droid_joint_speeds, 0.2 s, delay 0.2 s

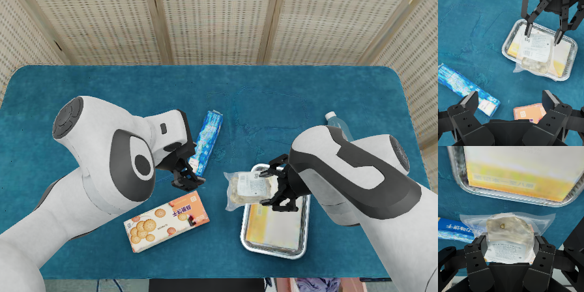R joints 11 -1 -7 -150 54 134 2, 406 -121 146, -3 58 -81, -100 -6 -1, 58. L joints -6 -11 -11 -147 -50 141 48, 439 51 227, 10 -50 -86, -95 -30 6, 85. Camera 225 -7 880, 37 1 -93, 5 -100 1

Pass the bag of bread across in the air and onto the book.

[-0.12, 0.22, -0.11, 0.01, 0.06, 0.01, -0.34, 0.79, 0.01, 0.23, -0.06, 0.16, 0.44, 0.16, -0.79, 0.00]
